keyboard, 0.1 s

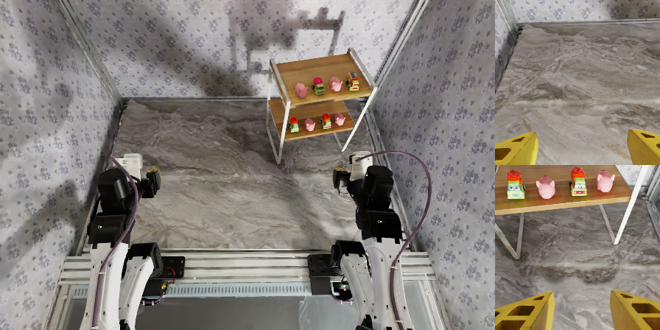R 303 725 407, -4 50 86, 100 -1 5, 38. L -317 721 398, -4 49 87, 100 0 4, 59. Camera 959, 0 86 51, 100 0 0

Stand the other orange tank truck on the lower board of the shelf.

R> w1 x1
